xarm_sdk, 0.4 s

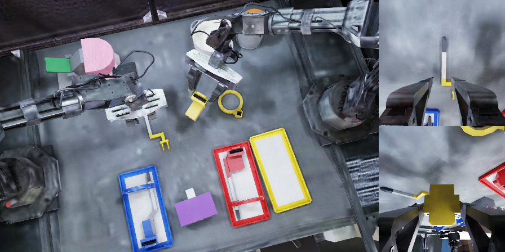R 102 -68 106, -45 41 -79, -74 -66 9, 44. L 91 98 67, 0 -1 -100, 5 -100 1, 26. Camera -159 20 887, 24 -5 -97, -23 -97 -1
right.set_servo_cartesian([101.6, -68.5, 106.4, 173.9, 37.2, -52.0])
right.set_gripper_position(595)
left.set_servo_cartesian([91.2, 97.7, 66.7, 179.7, 0.0, 3.1])
left.set_gripper_position(353)

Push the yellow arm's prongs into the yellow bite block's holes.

right.set_servo_cartesian([99.0, -73.8, 95.3, 172.0, 36.3, -53.1])
right.set_gripper_position(0)
left.set_servo_cartesian([89.8, 93.4, 55.6, 180.1, 0.4, 3.1])
left.set_gripper_position(369)
